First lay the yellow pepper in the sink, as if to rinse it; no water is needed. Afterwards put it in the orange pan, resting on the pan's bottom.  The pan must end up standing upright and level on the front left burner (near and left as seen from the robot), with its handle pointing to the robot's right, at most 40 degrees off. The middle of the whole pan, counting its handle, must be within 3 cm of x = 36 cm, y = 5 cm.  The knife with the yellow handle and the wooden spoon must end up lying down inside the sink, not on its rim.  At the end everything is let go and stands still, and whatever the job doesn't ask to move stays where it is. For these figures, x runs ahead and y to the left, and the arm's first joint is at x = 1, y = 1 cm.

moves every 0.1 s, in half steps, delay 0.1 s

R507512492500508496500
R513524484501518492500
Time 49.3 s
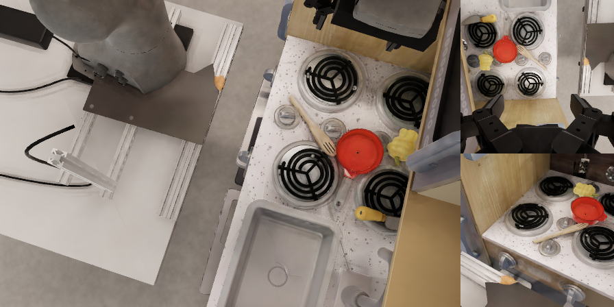C578 R539630315499600501405498532085e428543350

R529550466497540481500
R537578452495558476500
R545606443490572472500
R548622442488580471500
R548630446489580469500
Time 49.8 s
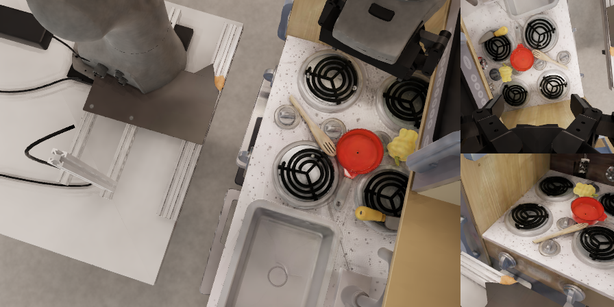C578 R545636309511599497416511552085e430543351

R546630452491576468500
R538626459497566466500
R533622466501558466500
R530620473508550464484
R529622482514546465484
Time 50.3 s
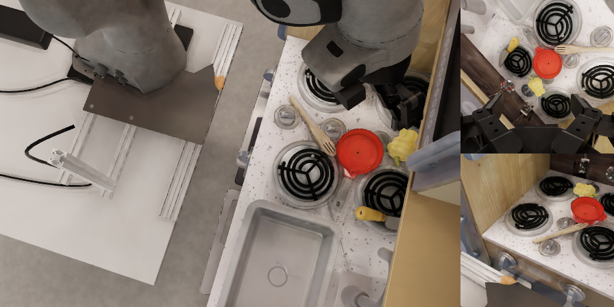C578 R555656300529594481452532582085e448538352

R539634484518536471484
R549650485522528477500
R565658483528516479500
R582662479532506479500
R588638480540498477500
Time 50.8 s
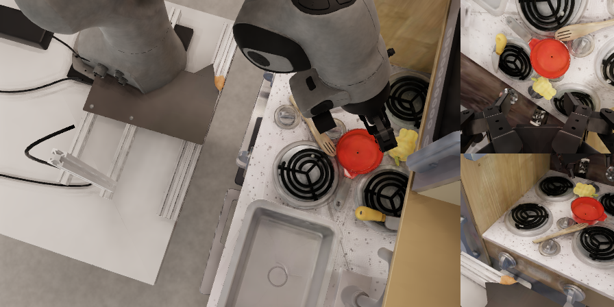C578 R562678297545587481477532592069e479540330

R586614481543494474500
R573582486544492472500
R559554492540492471500
R546532499533494477500
R535520504525496480500
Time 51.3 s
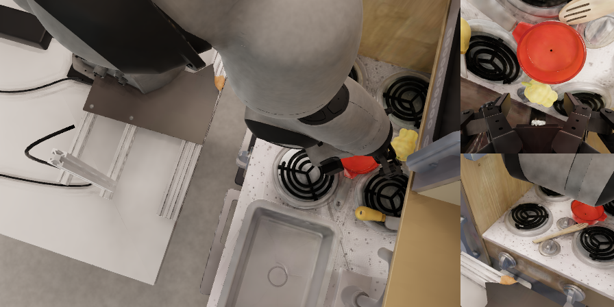C578 R572695293556583503474514596069e493556297

R529510509517498485500
R521504513513500490500
R517500516509500495500
R514498514506500496500
R509498510506500496500
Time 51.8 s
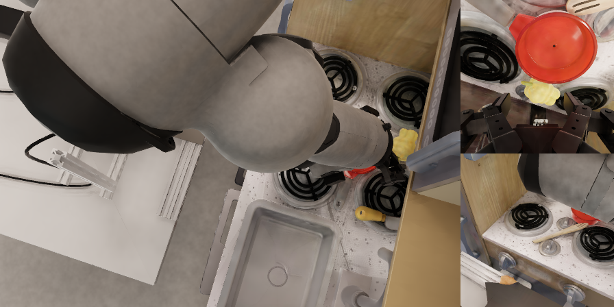C578 R575697293561579510474508596069e490563286

R506500507506500496500
R505502504
R504504502
R504504502
R504504502
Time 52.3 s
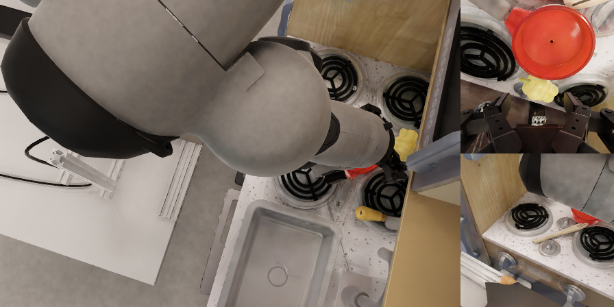C578 R576696294562578511474506596069e489564285

hold
hold
hold
hold
hold
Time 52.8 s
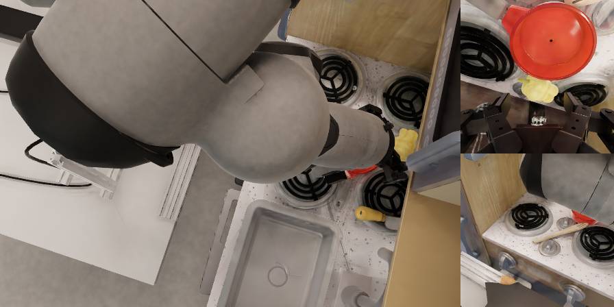C578 R577697294562577512474506596069e490565284

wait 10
R506510502
R515522506497500503500
R522534509
R530544510
R535548510e544542488
R534550507e538548481
R527546502
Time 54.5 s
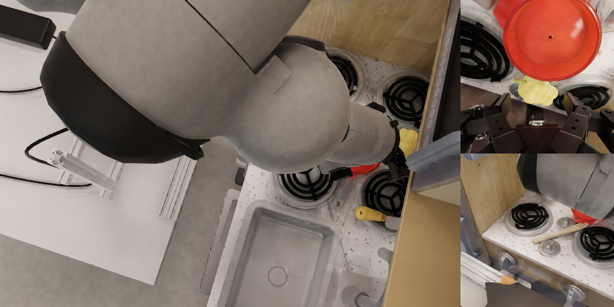C578 R580700296561578511473507596069e494566285

R523540503
R519532501
R518528503
R516522504
R514520503
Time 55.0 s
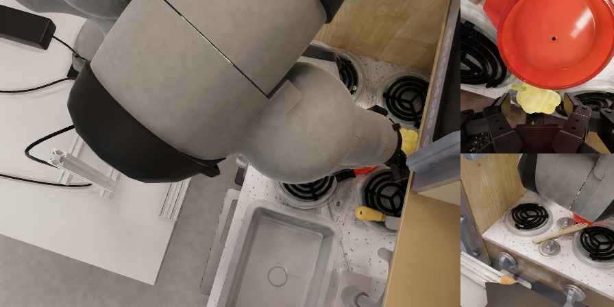C578 R582704296561578512473507596069e496571283

R512518503e509520489
R510518502e507520488
R509518504
R505516504
R504514502502500501460
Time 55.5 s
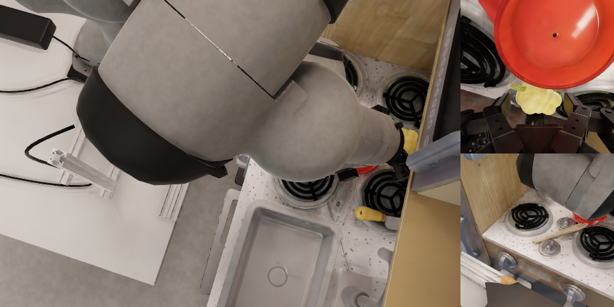C578 R583704296561578511473507596069e497571283

R503510499500500500460
R503506497500500500460
R500504500502500501460
R497506503501498503460
R497506503501498503460
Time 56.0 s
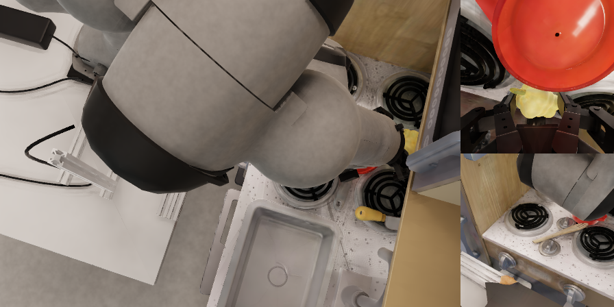C578 R584706296562578511474507596052e497573281

R497506503501498503460
R497506503
R497506503
R497506503
R497506503
R497506503
R496498498
R495492496
R487468484497500503490
R476446473493502501490
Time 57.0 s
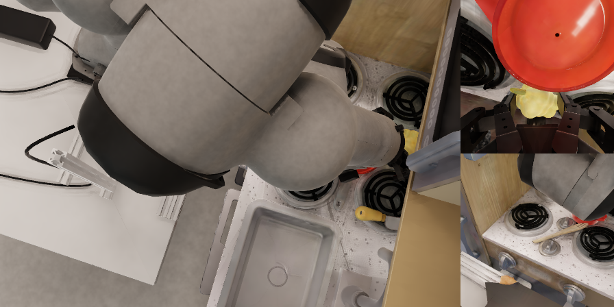C578 R584706296562578511474507596052e496573281

R453416455486508503490
R428392443479512504460
R400382433472514510460
R381380428467518517460
R372394416468520526490
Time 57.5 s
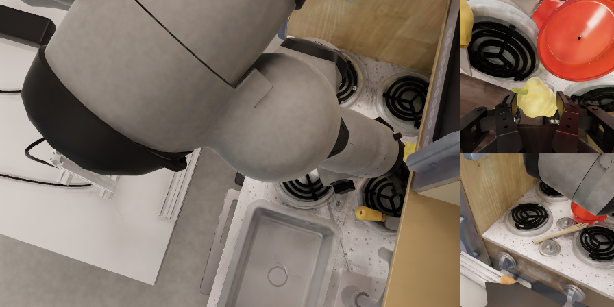C578 R580698287563578505478512597049e490566283

R372412407472520532490e431372649
R378438392476520538490e439400628
R383458379479520541490
R392486383488514540490
R404508385493508538490
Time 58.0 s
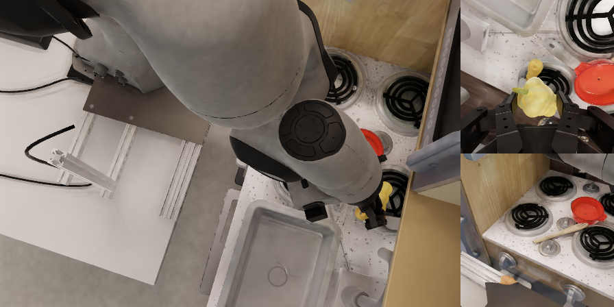C578 R561688269547587488483523596049e480549300

R415528392499504530490
R420542398504500523490
R425562420511494511490
R428578438519492501490
R430592459527490487490
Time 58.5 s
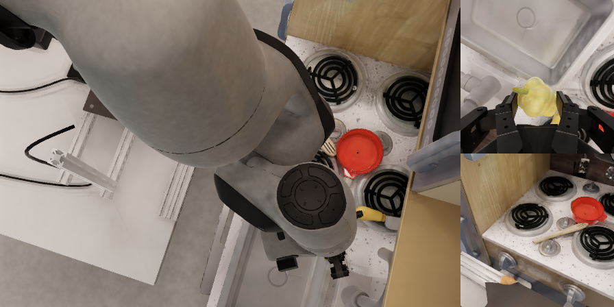C578 R542695250527596489480517597049e472551296

R435600474531490478490
R449598481528490475490
R461594489526492474490
R483580493516494481490
R500566496510496487490
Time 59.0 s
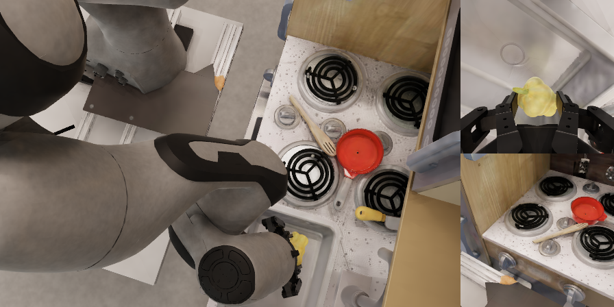C578 R529712247536593507475502597049e450566277

R509542495504498495490
R505526493
R499512491496498505490
R493506491495498507490
R490506492495498507490
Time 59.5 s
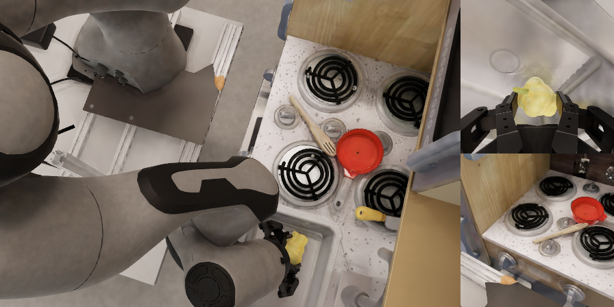C578 R530721247544589513474498597048e443579270

R488506493495498507490
R488506493495498507490
R488506493495498507490
R488506493497500507490
R488506493497500507490
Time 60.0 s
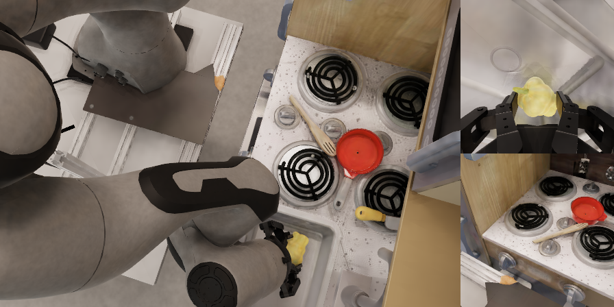C578 R530721247543589513473499596048e443579270

R488506493498500506490
R493502497498502506525
R498496499498502506526
R497496501498502506526
R498496499498502506521
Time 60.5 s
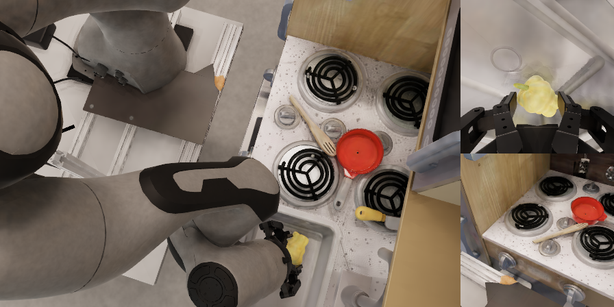C578 R530721247543589513473499596053e443579270

R494488498498502506509
R490478494498502506500
R484456496496500509500
R480434496493496512500
R477416510488480525500
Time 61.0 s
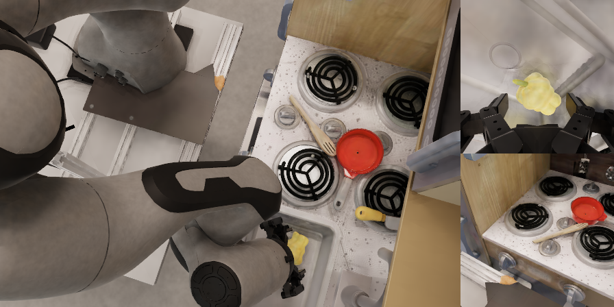C578 R532720247543589513472500596074e445578270

R470406525480466539500
R469406550473448551500
R471410566468436558500
R473418582466428557500
R477422588467424554500
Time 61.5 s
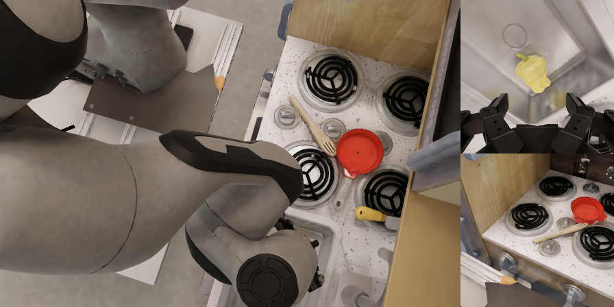C578 R533708252523596514446501584074e453564279

R476430596473420545500
R473440599480416539500
R472454605487412531500
R474466612492410525500e544442600
R478478618496408516491e537452589
